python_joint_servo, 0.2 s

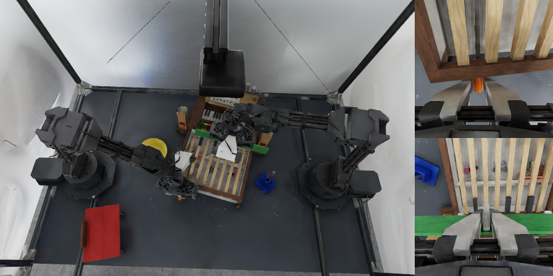R joints -15 9 4 4 76 -89, 86 -79 181, -8 2 -100, 24 97 0, 10. L joints -6 13 29 -9 39 -74, -72 98 33, -14 -13 -98, -25 -95 16, 15. Camera -283 6 998, 43 0 -90, 4 -100 2
right.servo_j([-0.268, 0.155, 0.066, 0.068, 1.324, -1.562])
right.gripper.move(0.010)
left.servo_j([-0.108, 0.234, 0.513, -0.156, 0.688, -1.287])
left.gripper.move(0.015)

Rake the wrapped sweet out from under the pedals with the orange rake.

right.gripper.move(0.000)
left.servo_j([-0.101, 0.241, 0.509, -0.209, 0.701, -1.258])
left.gripper.move(0.000)
